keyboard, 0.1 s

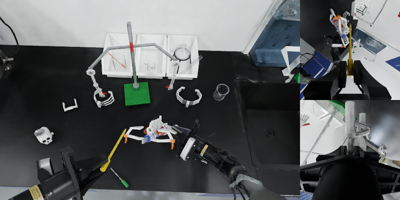R 93 727 251, -77 19 61, -42 56 -71, 8. L -113 477 81, 72 42 55, -2 -79 62, 10. Camera 839, 0 88 47, 100 0 0

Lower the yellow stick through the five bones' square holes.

R> x8 L> d5 r5 w6 k3 q1 l1 x10
